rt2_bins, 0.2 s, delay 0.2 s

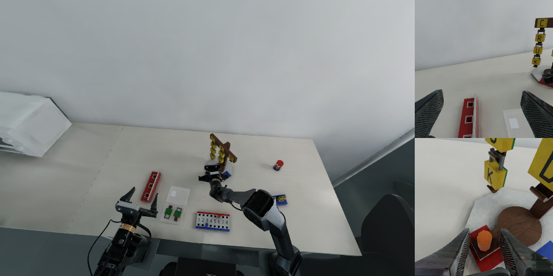R 405 15 43, 80 16 -57, 20 -98 1, 38. L 177 294 212, 98 -8 -17, -10 -98 -15, 100. Camera -56 18 917, 63 4 -78, 10 -100 2

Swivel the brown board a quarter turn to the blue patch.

0 128 128 128 130 128 128 238 128 128 128 128 128 128 0
